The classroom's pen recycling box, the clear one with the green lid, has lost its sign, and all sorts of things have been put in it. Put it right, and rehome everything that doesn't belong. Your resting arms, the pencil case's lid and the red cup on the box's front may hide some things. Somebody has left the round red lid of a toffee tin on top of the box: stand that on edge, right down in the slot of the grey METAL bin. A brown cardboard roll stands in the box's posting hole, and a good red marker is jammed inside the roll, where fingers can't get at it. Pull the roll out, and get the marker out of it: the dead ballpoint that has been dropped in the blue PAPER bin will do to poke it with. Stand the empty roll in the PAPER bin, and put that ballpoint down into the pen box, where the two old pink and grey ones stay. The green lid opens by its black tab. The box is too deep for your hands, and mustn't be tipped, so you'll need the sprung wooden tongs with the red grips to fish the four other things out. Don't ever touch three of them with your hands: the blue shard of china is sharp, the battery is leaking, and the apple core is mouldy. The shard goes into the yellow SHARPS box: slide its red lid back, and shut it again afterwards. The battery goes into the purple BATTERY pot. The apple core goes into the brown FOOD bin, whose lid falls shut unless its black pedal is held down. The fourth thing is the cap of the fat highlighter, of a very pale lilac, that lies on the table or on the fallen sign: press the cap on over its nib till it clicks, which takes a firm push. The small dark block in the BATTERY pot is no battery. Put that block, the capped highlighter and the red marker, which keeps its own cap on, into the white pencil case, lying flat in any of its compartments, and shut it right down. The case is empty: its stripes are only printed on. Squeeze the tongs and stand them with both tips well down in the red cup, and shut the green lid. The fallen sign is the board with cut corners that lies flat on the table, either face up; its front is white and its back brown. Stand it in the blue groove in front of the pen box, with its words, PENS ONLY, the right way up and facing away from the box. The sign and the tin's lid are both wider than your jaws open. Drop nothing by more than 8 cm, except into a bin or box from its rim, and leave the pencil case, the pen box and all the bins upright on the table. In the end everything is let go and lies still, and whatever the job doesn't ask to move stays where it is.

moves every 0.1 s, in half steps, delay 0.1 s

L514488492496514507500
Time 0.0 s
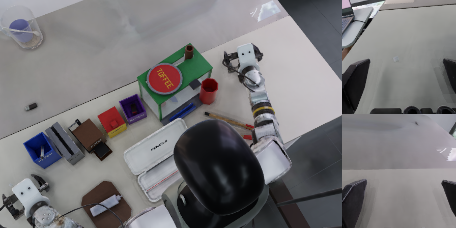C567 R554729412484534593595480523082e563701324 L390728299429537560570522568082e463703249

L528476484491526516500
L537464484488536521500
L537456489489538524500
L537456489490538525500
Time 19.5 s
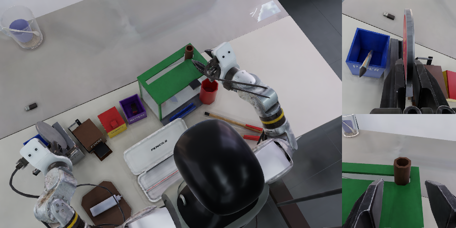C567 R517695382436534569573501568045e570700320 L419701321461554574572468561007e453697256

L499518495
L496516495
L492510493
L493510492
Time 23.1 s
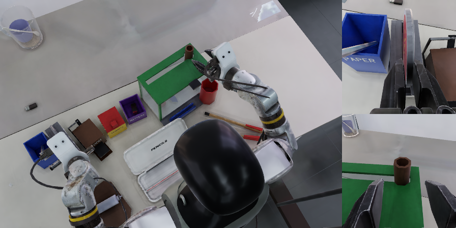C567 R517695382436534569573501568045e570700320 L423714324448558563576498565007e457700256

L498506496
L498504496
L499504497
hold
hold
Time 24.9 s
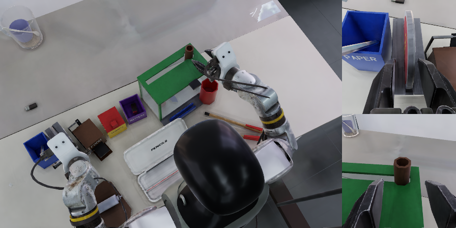C567 R517695382436534569573501568045e570700320 L422715323447558561575499566024e458701255

L545466462508508509500
L538496478517512522500
L504504477527512529500
L481486477535514532500
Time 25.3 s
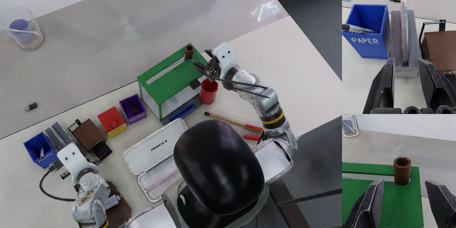C567 R517695382436534569573501568045e570700320 L429713316446553566578500563024e463702247

L468472472539516532500
L462468469543516530500
L462472466540514530500
L461478468537512528500
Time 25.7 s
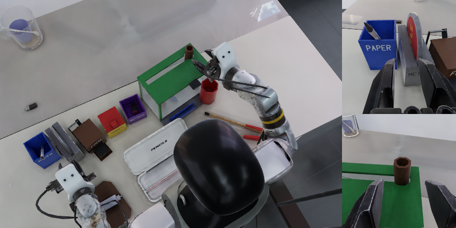C567 R517695382436534569573501568045e570700320 L425711311447528580583499556024e473700234

L474486478525508521500
L474494481520506521500
L477498484518506520500
L477502484518504520500
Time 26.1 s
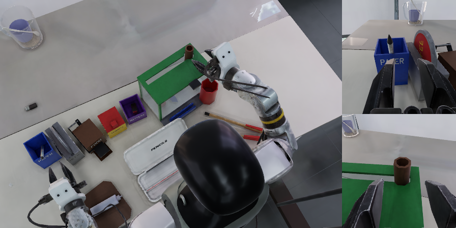C567 R517695382436534569573501568045e570700320 L421708308449506586586500551024e476702234

L486502485511502513500
L486504488509502512500
L485504489511502513500
L483506490514502515500
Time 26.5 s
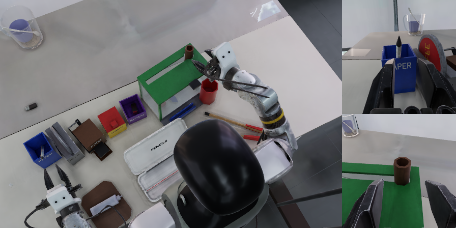C567 R517695382436534569573501568045e570700320 L418708306451494587587504549024e476704238

L484506488512502516500
L488506489509502512500
L493506489505500507500
L498504492
